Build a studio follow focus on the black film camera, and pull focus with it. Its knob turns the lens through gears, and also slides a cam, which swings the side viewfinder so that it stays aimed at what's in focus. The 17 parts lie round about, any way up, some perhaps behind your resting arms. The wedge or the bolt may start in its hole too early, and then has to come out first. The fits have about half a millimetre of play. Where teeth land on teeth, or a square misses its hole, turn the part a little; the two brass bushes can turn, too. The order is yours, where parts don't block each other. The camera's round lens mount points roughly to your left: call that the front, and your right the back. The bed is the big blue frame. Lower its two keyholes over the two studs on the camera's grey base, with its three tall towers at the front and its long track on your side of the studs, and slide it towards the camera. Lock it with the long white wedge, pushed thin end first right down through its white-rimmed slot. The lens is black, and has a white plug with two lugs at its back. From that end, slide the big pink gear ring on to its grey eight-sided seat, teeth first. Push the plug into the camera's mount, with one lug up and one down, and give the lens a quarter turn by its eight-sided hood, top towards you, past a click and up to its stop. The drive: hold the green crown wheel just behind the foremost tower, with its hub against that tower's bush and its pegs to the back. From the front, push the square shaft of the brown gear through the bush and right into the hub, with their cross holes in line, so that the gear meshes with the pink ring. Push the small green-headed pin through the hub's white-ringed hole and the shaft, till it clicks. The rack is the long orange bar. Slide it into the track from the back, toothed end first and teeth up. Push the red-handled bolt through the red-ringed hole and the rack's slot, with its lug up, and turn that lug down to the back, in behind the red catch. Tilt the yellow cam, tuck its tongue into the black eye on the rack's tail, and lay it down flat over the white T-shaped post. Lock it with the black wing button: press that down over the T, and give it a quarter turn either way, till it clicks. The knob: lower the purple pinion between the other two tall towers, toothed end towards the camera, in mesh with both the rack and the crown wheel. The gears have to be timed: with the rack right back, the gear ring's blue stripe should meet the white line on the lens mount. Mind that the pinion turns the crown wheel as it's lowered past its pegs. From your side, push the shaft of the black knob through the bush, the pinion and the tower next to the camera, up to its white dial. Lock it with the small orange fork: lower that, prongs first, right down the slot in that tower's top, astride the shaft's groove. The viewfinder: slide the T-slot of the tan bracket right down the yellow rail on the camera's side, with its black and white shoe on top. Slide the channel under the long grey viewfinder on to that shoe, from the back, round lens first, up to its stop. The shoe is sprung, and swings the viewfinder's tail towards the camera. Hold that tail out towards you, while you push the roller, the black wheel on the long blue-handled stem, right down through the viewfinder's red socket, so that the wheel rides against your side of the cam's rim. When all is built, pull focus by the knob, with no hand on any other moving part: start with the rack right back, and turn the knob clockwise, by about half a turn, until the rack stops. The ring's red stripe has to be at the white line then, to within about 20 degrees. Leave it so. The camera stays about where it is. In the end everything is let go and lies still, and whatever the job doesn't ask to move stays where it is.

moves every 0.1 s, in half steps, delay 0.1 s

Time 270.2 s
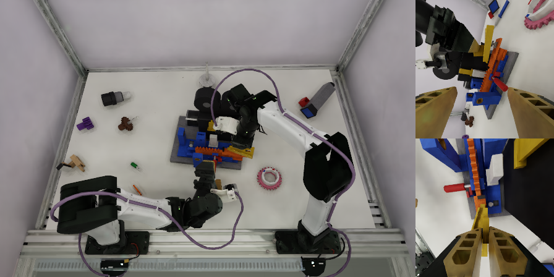C561 R526718366489599504526499597008 L503715344535527590528588463080

L496492505506492501500
L495498503504496502500
hold
hold
